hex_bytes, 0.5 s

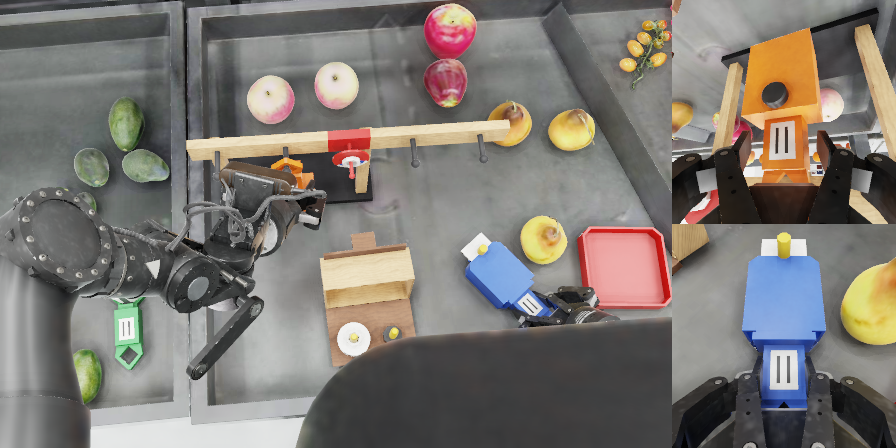R 316 1036 216, -41 79 47, 75 -1 66, 39. L -69 868 368, 20 68 70, -96 0 27, 65. Camera 1053, 0 94 33, 100 0 0

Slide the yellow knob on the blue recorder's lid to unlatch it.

800800800800800800FFF8027F153982482B79D3EE
